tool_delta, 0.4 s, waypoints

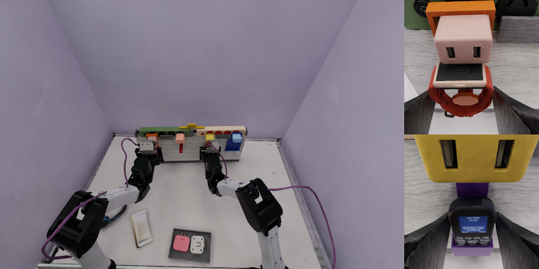R 55 723 590, -4 0 100, 100 0 4, 50. L -226 692 545, -5 5 100, 100 -2 5, 64. Camera 880, 2 72 69, 100 -3 0

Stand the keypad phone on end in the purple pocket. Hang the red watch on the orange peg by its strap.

R500500500500500500459 L496501516499500502498
